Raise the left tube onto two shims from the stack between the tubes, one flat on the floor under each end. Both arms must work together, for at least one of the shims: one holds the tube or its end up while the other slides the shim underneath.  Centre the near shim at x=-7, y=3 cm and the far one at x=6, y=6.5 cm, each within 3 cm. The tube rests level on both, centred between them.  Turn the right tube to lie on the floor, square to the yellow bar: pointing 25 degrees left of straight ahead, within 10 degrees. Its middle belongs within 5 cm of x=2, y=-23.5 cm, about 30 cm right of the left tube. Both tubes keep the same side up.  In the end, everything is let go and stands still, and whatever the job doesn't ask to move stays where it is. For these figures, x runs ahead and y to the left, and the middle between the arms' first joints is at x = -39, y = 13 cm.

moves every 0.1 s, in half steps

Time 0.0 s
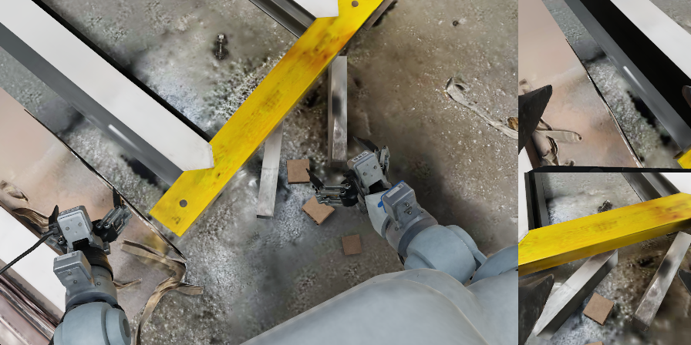C579 R528778313454558567583501556102e615701197 L423778291477560577595497532102e462721147

R504510506496506498495 L526506500496504500494
R510522513493514497495 L553512499490508498494
R510526517490518498489 L574514501486510496487
R508528517488518497492e484528517 L574512501487510499490e482502505
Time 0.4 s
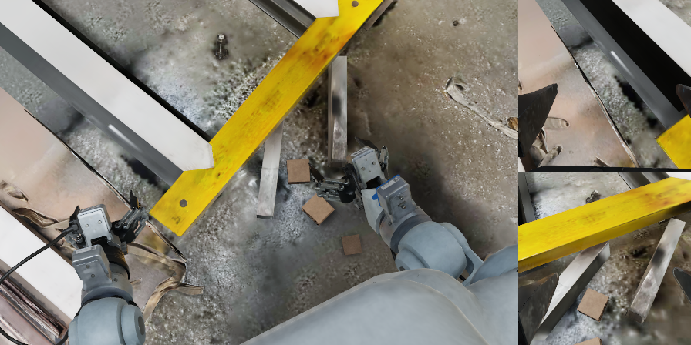C579 R529782315460562567587502549096e612703196 L431781290480565573596498528094e462721147

R508526517491516496495e493526525 L570510504490510498493e475502507
R506526516491516496490 L573514503487510499488
R508530517488518497491 L575512504487510499489
R509530519488518497493e483532525 L578510506488510497492e464508522
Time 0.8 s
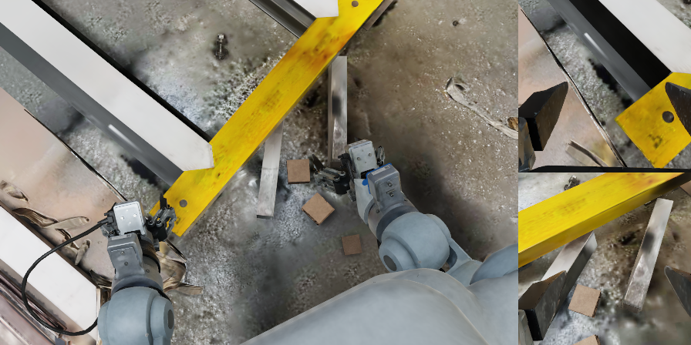C579 R532789318472570566593503536083e607710199 L447784290486573567598499522079e458722150

R506518516494512498500e510518537 L549506504492506499500e452502514
R505518513494510498491 L550506504491510500489
R507526514490516498492 L565512502488510497490
R509530519489520495494e478534530 L575514502487514499493
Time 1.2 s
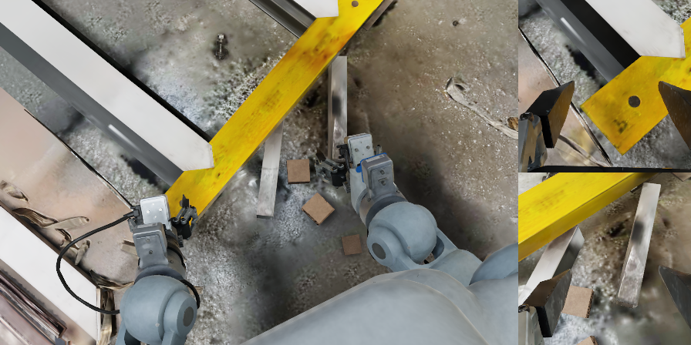C579 R534793321481574564597503525075e605714204 L458787290490578562598499517069e443722156

R506518516493512497500e507520540 L553508503493510501500
R503518514493508497491 L549512502493510501491e454504545
R510526513491516496491 L561520500489510500491e453506558
R511530520490520498494e475530533 L571520502489512500493
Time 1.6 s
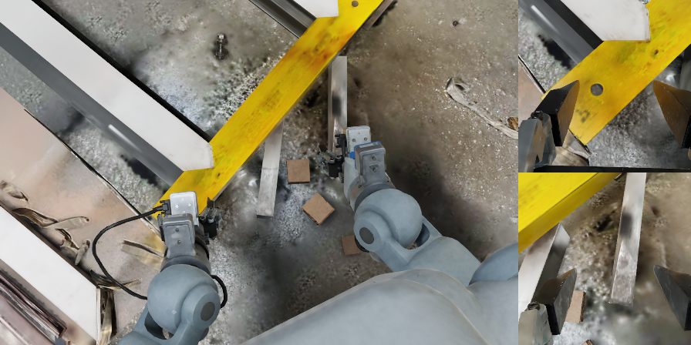C579 R536798323489579560599502515067e601719209 L470790290494582557599499511061e434723166

R507520514494512498500e508516543 L547512503494508499500
R506518516495508496493 L545518502496506500500e484508541
R504530511493512497493 L554530502495506502500e491512546
R507534514492514499495e486522537 L568536499494510499500
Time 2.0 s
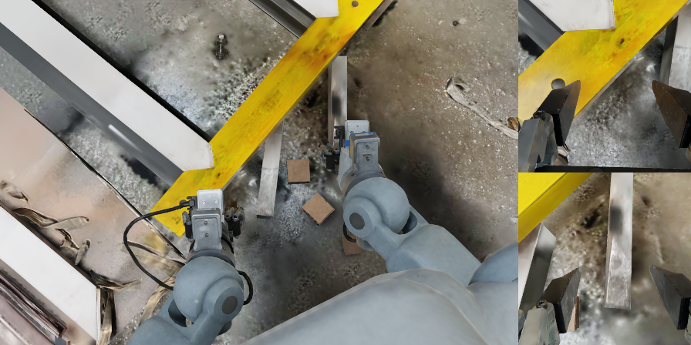C579 R538803325496582557600501506061e599723214 L481794290497584554600500507060e432726174

R507522509494508498500e514510543 L544522499496506498500
R506520511497504497500 L538528499496504500500
R499528506496506498500 L548538501497506501500e493508547
R504534506496508498500e507508538 L564546499496508500500e490508559
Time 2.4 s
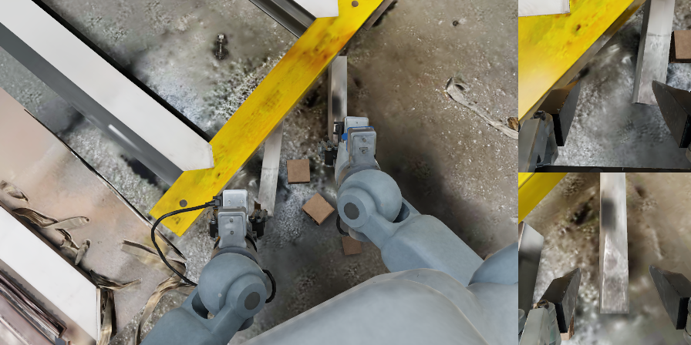C579 R539809327500584555600500501060e600725220 L491800290500586551600499503060e434728180

R502522505e526500546 L532530501497508503500
R504516506 L530528502497508501500
R497518501 L529532504497508501500
R500520500 L531534503497508501500e484500552
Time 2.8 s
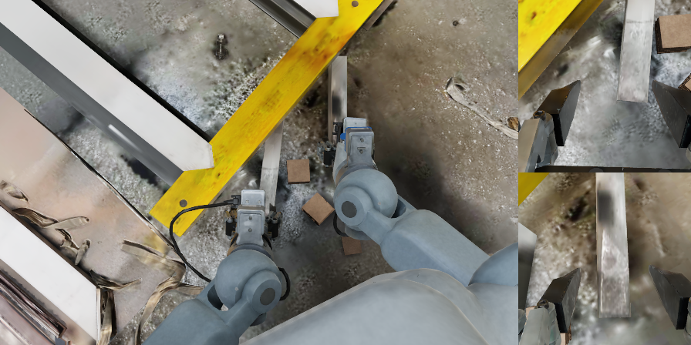C579 R539812327501584554600499500060e602725226 L498806290502587549600499498060e434729186

R500516500e517498527 L523528503497506501500e475494557
R499510502e520496530 L511518505499506502500
R501504503 L510516502499506502500
L512516503
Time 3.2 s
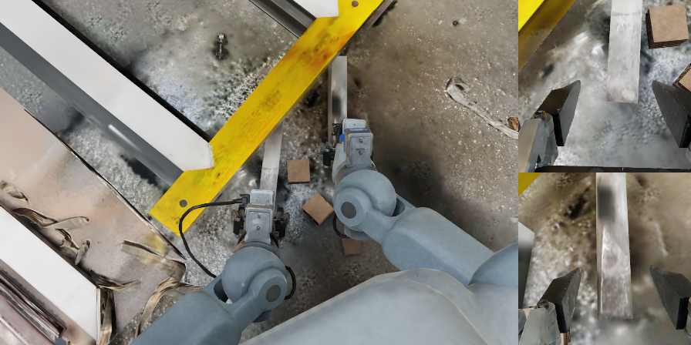C579 R539814327500584554600499500060e605725229 L501810290503587548600499494060e431729194

L509516504497504501500e482492542
L507514503497504501500e475488548
Re511498516 L500510509501506503500
Re513496516 L503514503499506502500
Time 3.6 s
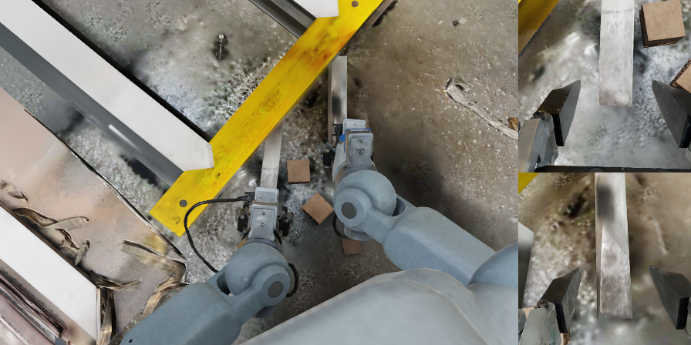C579 R539814327501584554600499500060e605724230 L502813291505588547600499491060e429728200

L504512502
L503506503e490494524
Le489492521
hold
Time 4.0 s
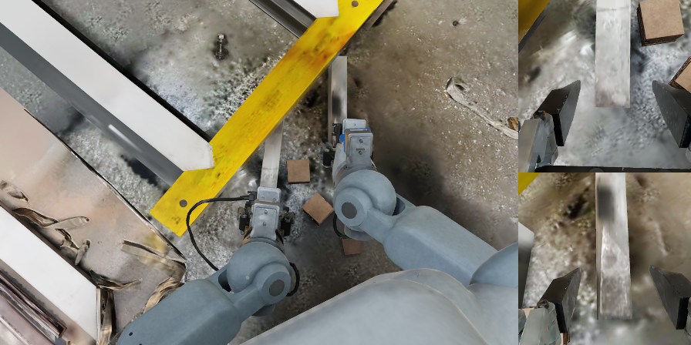C579 R539814327501584554600499500060e606724231 L503814291505588547600499490060e428727203

hold
hold
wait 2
R499510506500500500493 L498512506498502499493
R501518513500502500493 L500524511498502499493
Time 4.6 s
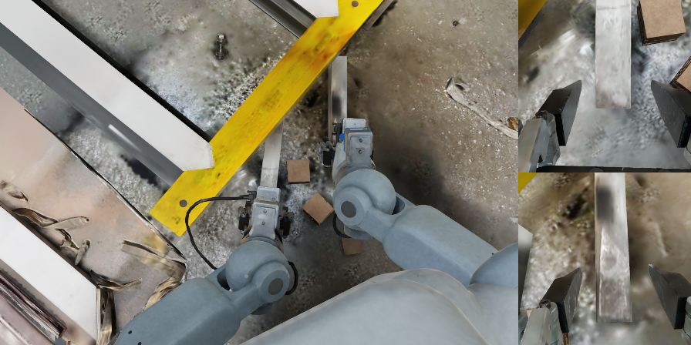C579 R539815328501584554600499500057e606725232 L503815292506588546599499490057e428727204

R499528517500502500493 L498536519500500500492
R498534521 L502542520e507500534
R500536520 L498542521e506498535
R501532518 L498536521
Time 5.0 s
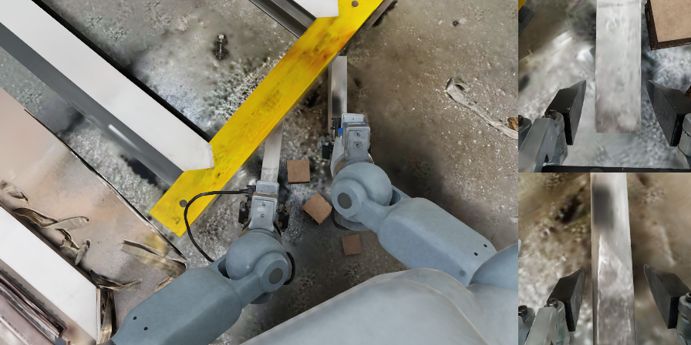C579 R540822332501584554600499499052e603726235 L503823296506588547599499490051e429727209

R499524513 L501528513
R498518510 L500524509
R496516509 L500518509
R497514507 L502514510
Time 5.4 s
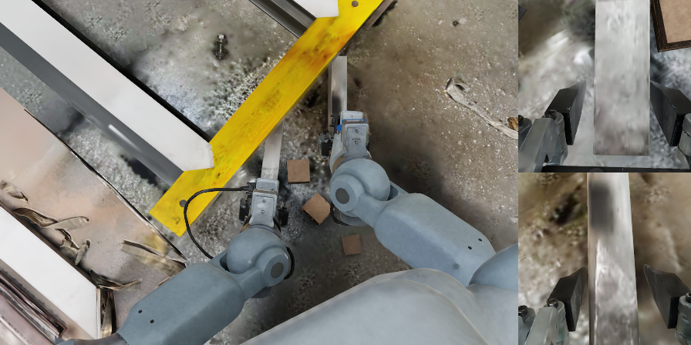C579 R540825334502584554600499499052e602727237 L503828297506588546599499490051e431727211

R496510505 L503510508e501498518
R497504501500500500460 L503504503500502500460e498496514
R496500500499500502460 L501500503502502501460
R496500500499500502460 L502498501500500500460
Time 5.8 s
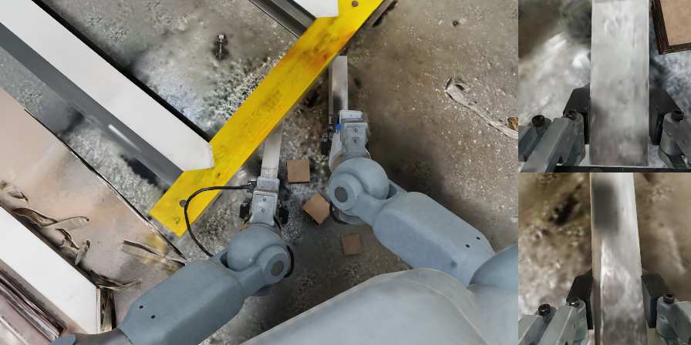C579 R539826335501584554600499499032e601728238 L503828298506588547599499489034e431727213

R498500499500500500469 L502500501500500500467
R498500499500500500469 L502500501500500500467
R498500499500500500469 L502500501500500500467
R498496499 L501494498
R498492499 L501490494
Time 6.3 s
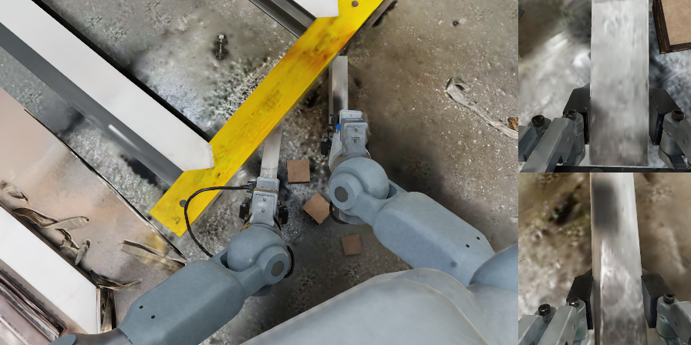C579 R540826335502584554600499499032e601728237 L502828298505588546599499490034e431727213

R498488499 L503486493
R497484501 L507484494
R498486506 L507486499
R497490507 L507490503
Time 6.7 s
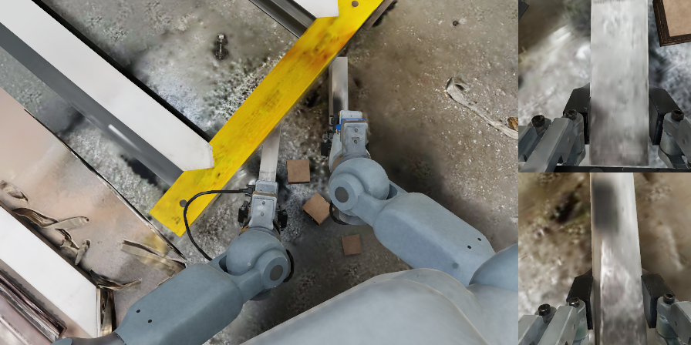C579 R539825334502584553600499499032e601728237 L502827296505589546599500490034e430727212

R498492506 L507492505
R498492506 L507494505
R498492506 L507494505
R498494506 L507494505
R498494506 L507492505
R498496504 L507492505
R498496504 L506494507
R498496504 L504494506
R498496504 L504494506
R499496502 L504494506
L504494506
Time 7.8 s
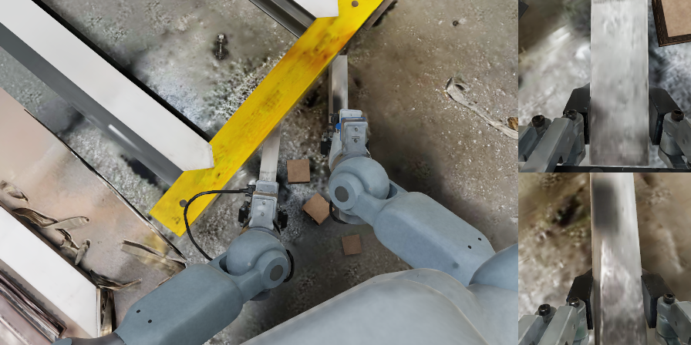C579 R539824334501584554600499499032e601727237 L502827296505589546599499490034e430727212

L504494506
L505496504
L504496502
hold
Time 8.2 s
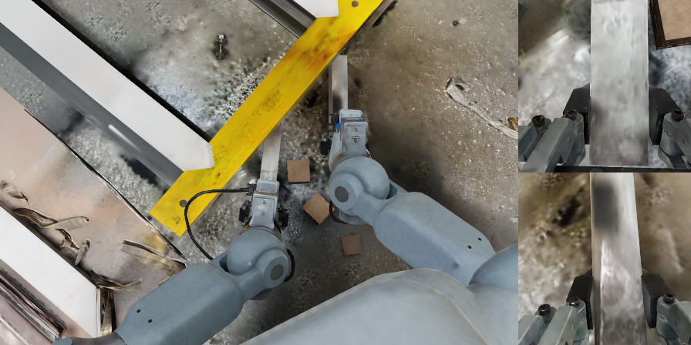C579 R539824334501584554600499499032e602727237 L503826296506588546599499490034e429727211

hold
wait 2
R507500505500492500490 L491496490
R514500508500484500490 L482490477502496501490
R524500510500474500490 L471490461502494501490
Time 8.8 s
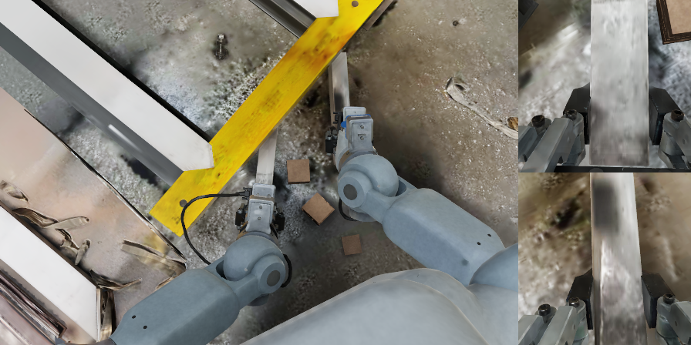C579 R541824336497584554600500507032e606725239 L500825294504588547600500491034e427726209

R526502511500468500490 L471490450501494498490
R531502514501466498490 L467494444500492500490
R534502513501464498490 L466496444500492500490
R536504511499464497490 L467498440499492497490
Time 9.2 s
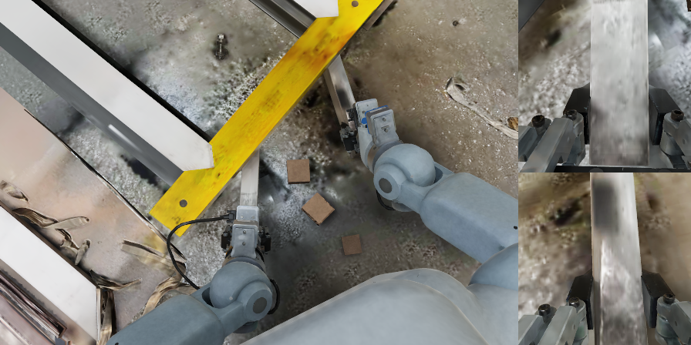C579 R546823339483583552595500532032e619716247 L493824283502588548600500497034e422724200

R537506514499464497490 L465500439498492499490
R534506517498464499490 L466500442500492500490
R532504521500468500490 L473500447500492500490e485486450
R525502517501480498490 L483502464e494492465
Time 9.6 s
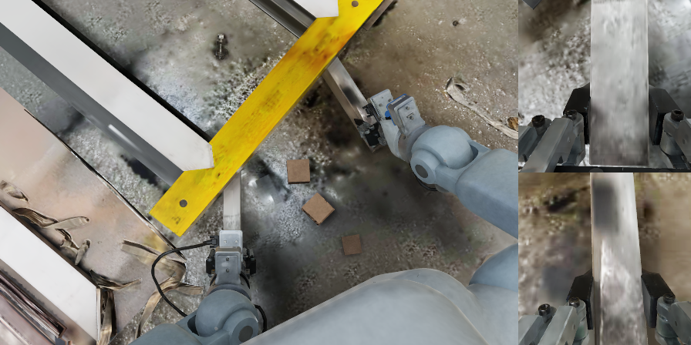C579 R551824342471584547585499553032e627707256 L486824273499588547600500502034e417720191

R523504517501478498490 L486500472
R521504516500472500490 L483496479501496498490
R526504520501480498490 L484500482
R523504517499484497490 L495502491
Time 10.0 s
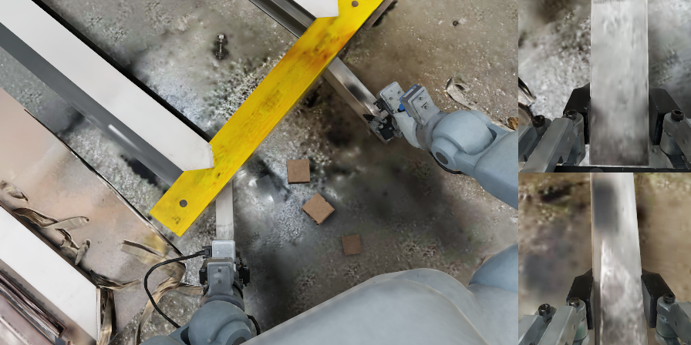C579 R555824345464584541575499566032e630702262 L483824269498588547600500504034e416719187

R515504511498482499490
R519502517500484500490
R515502515500490500490
R513506510500490500490
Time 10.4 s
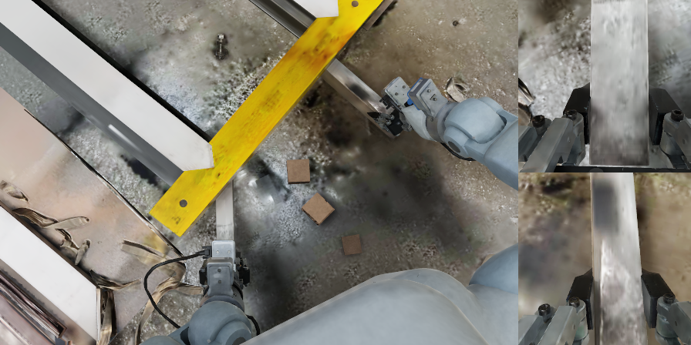C579 R557825346460584537567500574032e630700266 L483824269499588547600499504034e416719187

R511506509500488500490
R513506510500492500490
R510506511
R506508507500498500490
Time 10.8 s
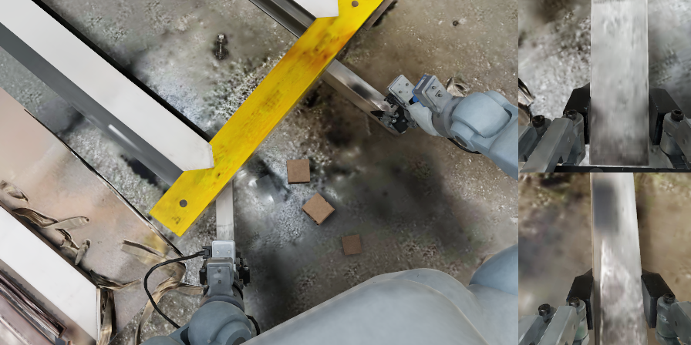C579 R559826348458584534563499578032e630700268 L483824269499588547600499504034e416719187

R503506503500498500517
R499504502500500500517
R500502500500502500516
R502504496498502499506
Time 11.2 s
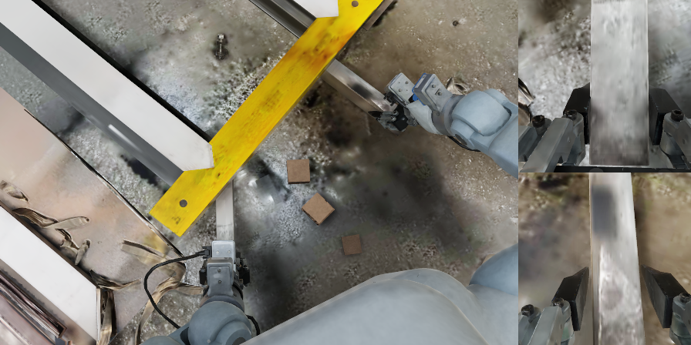C579 R558825349458584535562499578047e630700269 L483824269499588547600499504034e416719187

R502506494
R504506495
R504506495
R502506494
R502506494
R504506495
R504506495
R504506495
R502506494
R502506494
R504506495
R503504497
R503504497
R503504497
R503504497
R503504497
R503504497
R501504498
